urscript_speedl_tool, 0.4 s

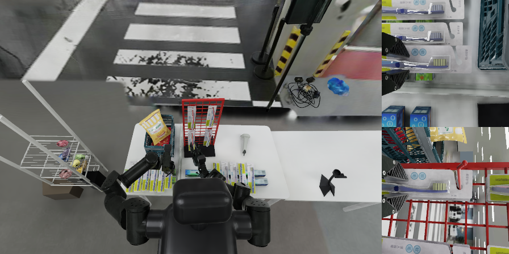R 27 1272 679, -28 5 96, 96 0 28, 21. L -139 1326 476, 0 100 9, 100 0 1, 21. Camera 1429, 1 84 54, 100 -1 0

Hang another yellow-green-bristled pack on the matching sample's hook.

speedl(in_tool([0.000, 0.001, 0.001, 0.00, -0.01, 0.01]), a=5) # right
rq_move(221) # right
speedl(in_tool([0.000, 0.000, 0.000, 0.01, -0.01, 0.00]), a=5) # left
rq_move(222) # left
